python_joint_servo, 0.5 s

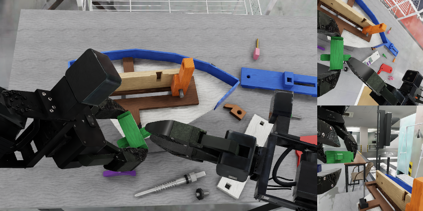R joints -29 -88 55 -142 -149 11 5, 334 -43 338, 38 90 -22, -2 -23 -97, 47. L joints -70 48 -56 -130 122 65 33, 340 -14 325, 23 -62 -75, -91 -41 6, 68. Camera 153 3 867, 40 -10 -91, -6 -99 8
right.servo_j([-0.513, -1.544, 0.963, -2.487, -2.606, 0.184, 0.084])
right.gripper.move(0.047)
left.servo_j([-1.221, 0.845, -0.974, -2.269, 2.129, 1.140, 0.582])
left.gripper.move(0.068)

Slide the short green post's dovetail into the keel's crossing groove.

right.servo_j([-0.524, -1.428, 0.960, -2.463, -2.587, 0.155, -0.007])
right.gripper.move(0.048)
left.gripper.move(0.026)
